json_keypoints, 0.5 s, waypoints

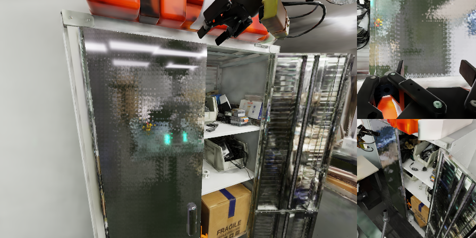R 531 157 683, 85 24 -48, -27 96 1, 86. Camera 162 450 545, 86 -46 -21, -47 -88 0
{"arm": {"points": [429.0, 127.8, 740.2, 544.9, 105.4, 682.7, 516.1, 207.9, 683.6]}}

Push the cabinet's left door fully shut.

{"done": true}
